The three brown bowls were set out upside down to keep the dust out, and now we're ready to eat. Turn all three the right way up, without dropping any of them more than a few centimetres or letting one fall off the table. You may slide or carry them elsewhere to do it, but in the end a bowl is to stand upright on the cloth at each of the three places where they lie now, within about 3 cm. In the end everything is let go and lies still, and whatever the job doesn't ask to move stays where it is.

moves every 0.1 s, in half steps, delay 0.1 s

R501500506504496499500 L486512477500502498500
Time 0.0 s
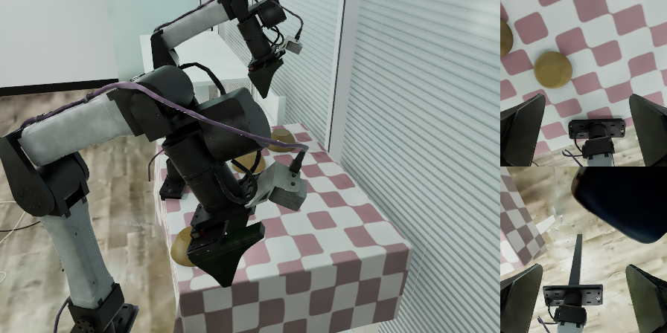C530 R496607362546588495489501401087 L513605539546588493489498401087

R500500512509490497500 L471524453
R499502516512486498500 L462528439501506496500
R500502524513484496500 L459514432500502490500
R500502526512486498500 L460512436500498486500
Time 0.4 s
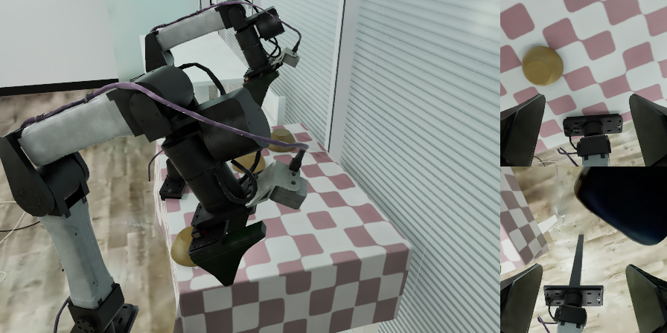C530 R496607363547588498491503400087 L508611531542590491484497401087

R497502528511488498500 L462518435500496488500
R498498524509490497500 L477510458498492489500
R496498524509490497500 L479510458498490489500
R496496526509490495500 L475514453498490489500
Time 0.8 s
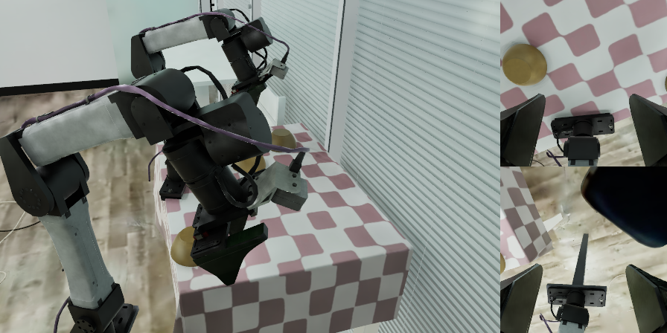C530 R496608365547588503494506400087 L502616521544589490481498402087

R495496530509490495500 L464524437499494492500
R496496526507490495500 L475512457497492491500
R497492528507490493500 L478510460497490491500
R497490530507490493500 L475514455497488491500
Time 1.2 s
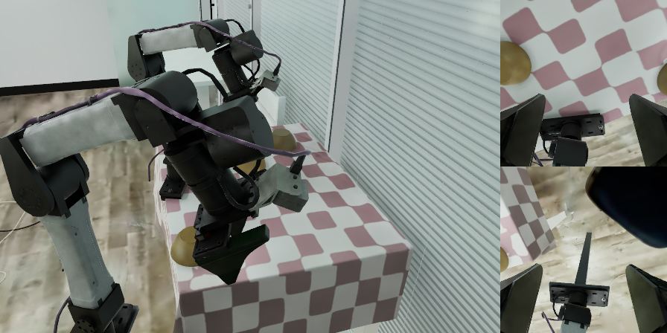C530 R496609367546589506496509400087 L496621512544589491481499402087

R496488534507490493500 L464524439497492491500
R495486530506492491500 L474514459495492491500
R495488528508492491500 L478514462495488491500
R495488528508492491500 L477514458496488489500
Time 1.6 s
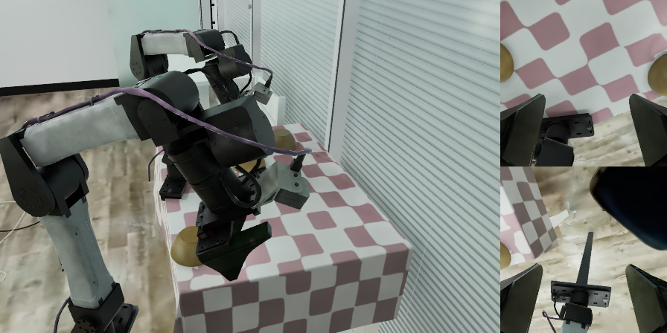C530 R496609369546589508498510401087 L491625503544589490478500402087

R497486532508492491500 L463524441495492491500
R497486528508494491500 L476514460495490493500
R497486530508494491500 L480516460495488493500
R497488530508494491500 L479522454497488491500
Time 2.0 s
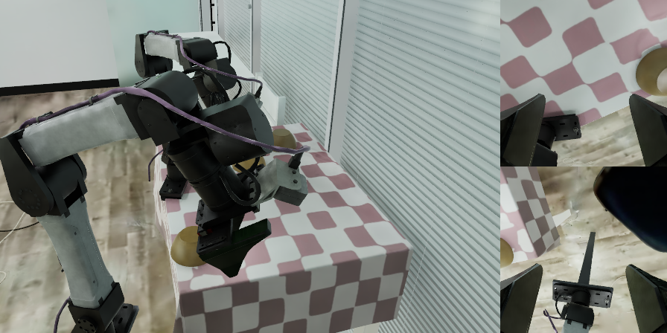C530 R496609371546588510500511401087 L485629495546588489478500402087

R497488532508494491500 L468536438499492494500
R497488528508494491500 L479528456501492496500
R498486526508494491500 L483526457499488496500
R497486530510494491500 L480526452499490494500
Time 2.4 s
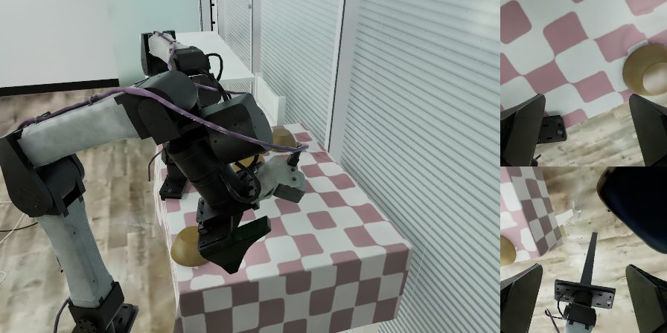C530 R496610373546588512502512401087 L480634486547588489478500402087

R497486532510494491500 L468536440499494494500
R497486528510494491500 L477530458501494496500
R497486528510494491500 L481530458499492494500
R497486530510494491500 L479530454499492494500
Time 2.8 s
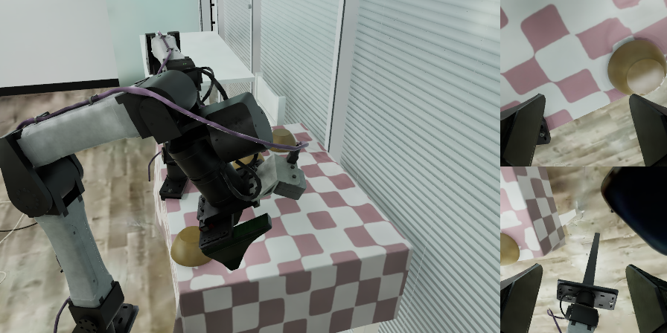C530 R496610375546588514504514401087 L475639478547588489478500403087

R496488534510492491500 L468540440501494494500
R495486530510494491500 L479532458501494494500
R495486528510494489500 L481530458499492494500
R497486528510494489500 L479528454497494493500
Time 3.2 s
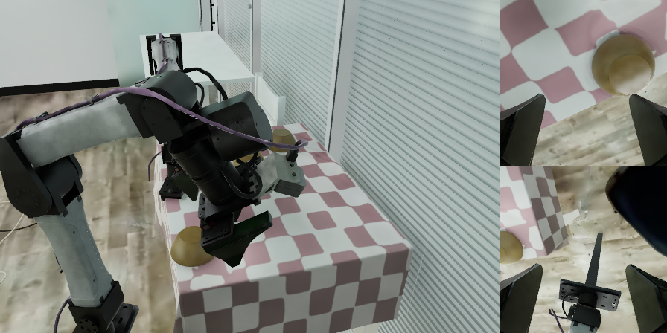C530 R496610377546587517506516401087 L470645470547587489478500403087

R497486532512492490500 L472538447501496494500
R497486530510492489500 L479530456501496494500
R498486526512492492500 L488524463497496493500
R496486524512492492500 L495514469495496493500
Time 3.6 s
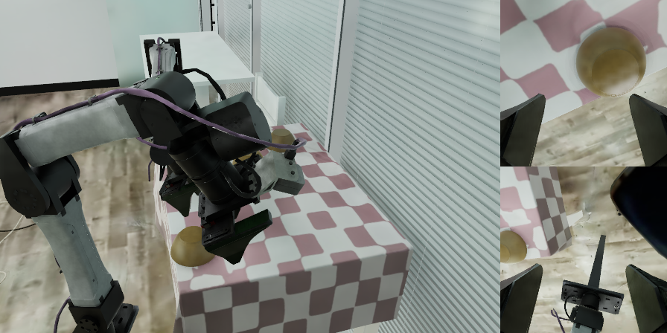C530 R496610379546586520508518402087 L465652463548588491478502403087

R496484522512490492500 L495516471495496493500
R497486520512490492500 L494520477499498494500
R497486520510490491500 L495518483501498494500
R497488518508490491500 L496516487501498494500
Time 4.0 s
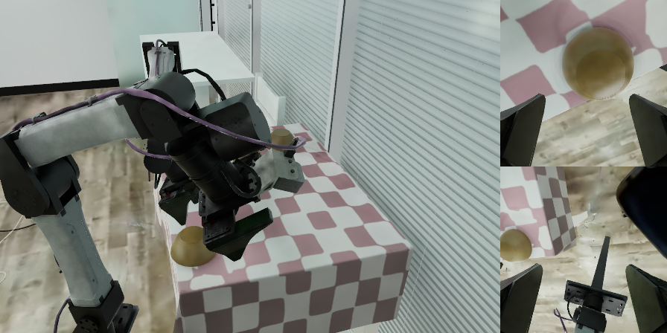C530 R496610381546585524510521403087 L463655459548587489478499402087

R495488515508492491500 L497516491503498494500
R495488515508492491500 L497516493503498494500
R496486513508492491500 L497516495503498494500
R496486513506492491500 L498516498505498495500
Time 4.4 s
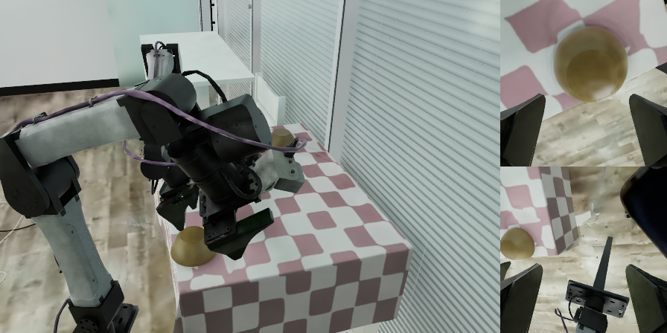C530 R496610382546585526512523403087 L463657456548587488478498402087

R496488510505494493500 L500512502505498495500
R497492506503496494500 L501510504505500495500
R499496504 L503506507505500495500
L503504509505500495500
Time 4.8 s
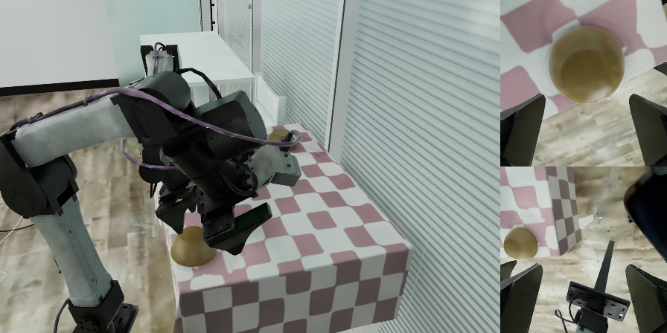C530 R495608383548583529515525404087 L462658455549587487479498402087

L502504511507500495500
L502504511507500495500
L500504510507500495500
L501504508505500497500
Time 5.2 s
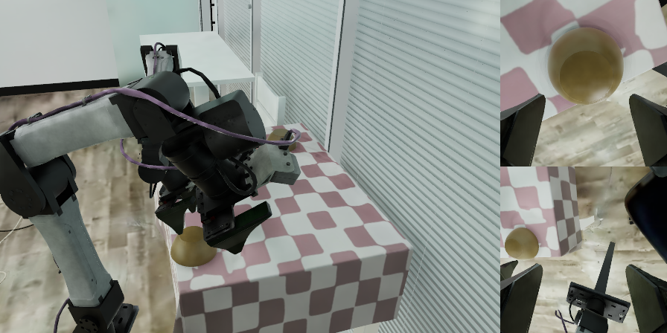C530 R495608384549582530516525405087 L462658455550586487478498402087

L501504508
L501502508
L501502506
L501500506
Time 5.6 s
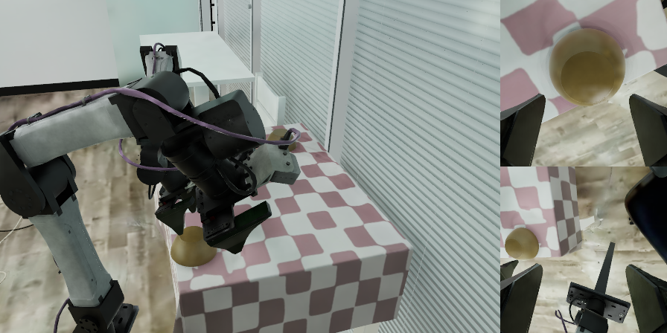C530 R495608384549582530516525405087 L462659455551585488478499402087

L499500506
L499500506
L499500504
hold
hold
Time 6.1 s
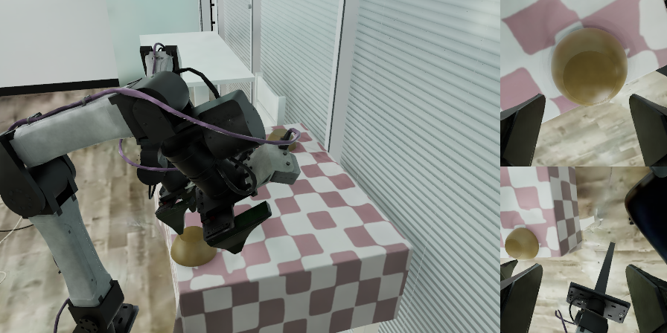C530 R495608384549582530516525405087 L462659456551585489478500402087

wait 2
L503516496
L505528495500498500500
L508536491
L509532481
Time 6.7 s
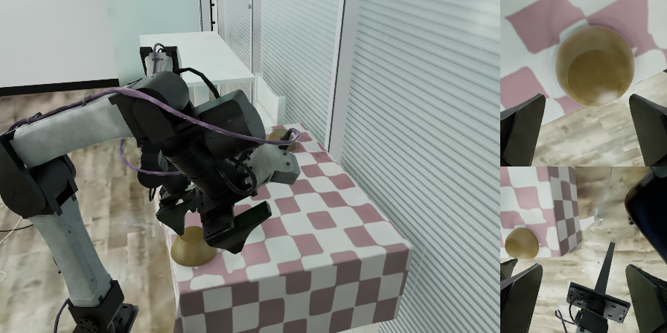C530 R495608384549582530516525405087 L462661457551586492478503402087

L510524477492496499500
L508518475490498500500
L508516477490498500500
L510516477492498499500
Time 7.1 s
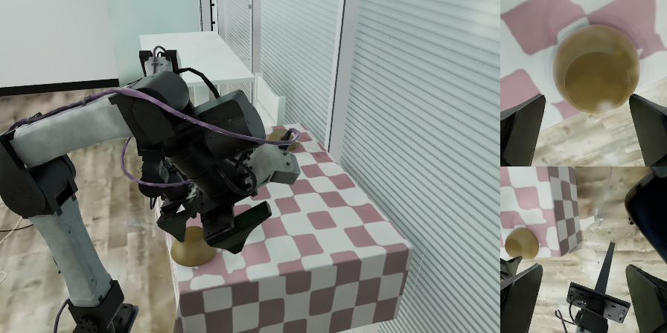C530 R495608384549582530516525405087 L462666457550586492479504402087

L510518477492498499500
L510516479492496499500
L511508482492496499500
L511504484492498499500
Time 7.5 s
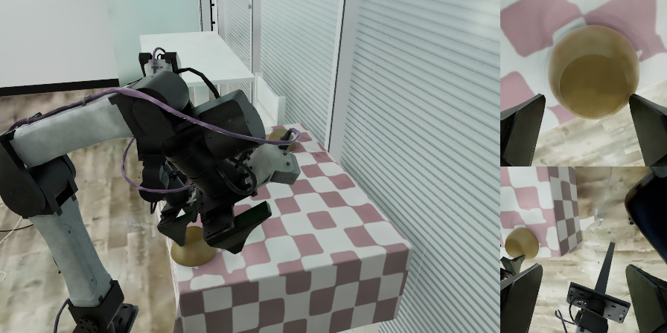C530 R495608384549582530516525405087 L462668456550586492479504402087

L511502486492498499500
L511502486494498499500
L510500488494498499500
L508500489
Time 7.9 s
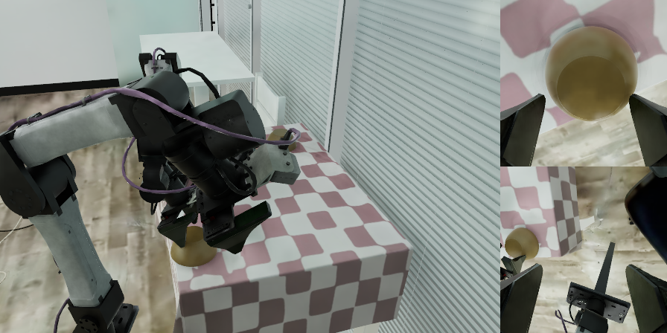C530 R495608384549582530516525405087 L463669455551586492479503402087

L506498491
L503498494
hold
hold
